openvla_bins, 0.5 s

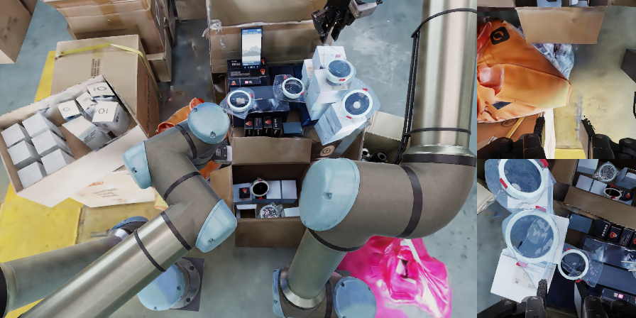R 249 -339 717, 4 32 95, -94 32 -7, 30. L -145 33 749, -29 33 90, 4 94 -33, 38. Camera 1268, 1 -40 -92

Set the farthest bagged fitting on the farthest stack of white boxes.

93 151 229 124 131 110 87 128 128 128 128 128 128 111
